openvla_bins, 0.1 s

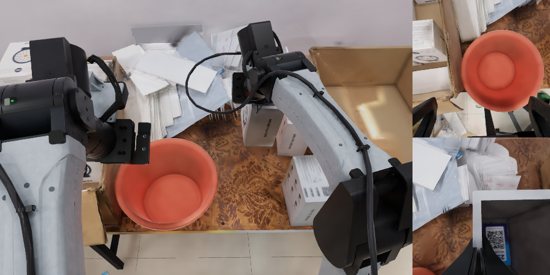R 108 -112 681, 1 -4 100, 100 1 -1, 5. L -161 19 494, 1 17 99, 100 1 -2, 98. Camera 720, 0 -60 -80

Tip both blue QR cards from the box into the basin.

128 128 128 128 128 128 0 128 128 128 128 128 128 255
